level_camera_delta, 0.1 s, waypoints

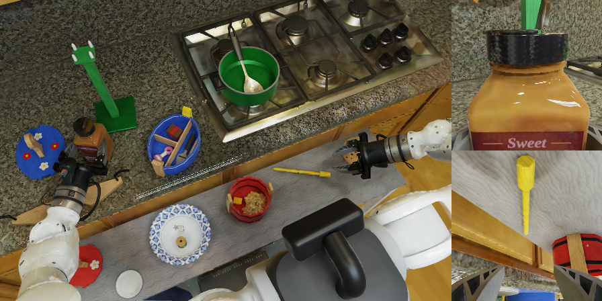R 344 965 463, -76 64 10, -13 0 -99, 39. L -395 880 493, 8 10 99, 100 0 -8, 71. Camera 977, 0 89 46, 100 0 0

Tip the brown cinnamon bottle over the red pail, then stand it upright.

R499500500499501500501 L507469501502499500490
